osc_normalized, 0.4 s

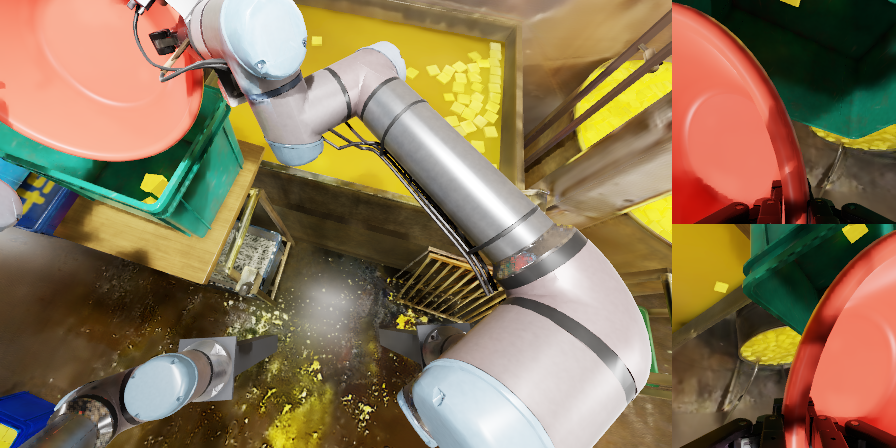R 584 223 627, 67 59 -45, -58 79 19, 19. L 497 526 625, 88 -16 -45, 8 98 -19, 17. Camera 111 -4 953, 34 -4 -94, -5 -100 3

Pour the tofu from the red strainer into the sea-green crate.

[0.019, -0.143, -0.017, -0.056, 0.199, 0.000, 0.99, 0.018, -0.148, -0.019, -0.058, 0.204, 0.000, 1.00]
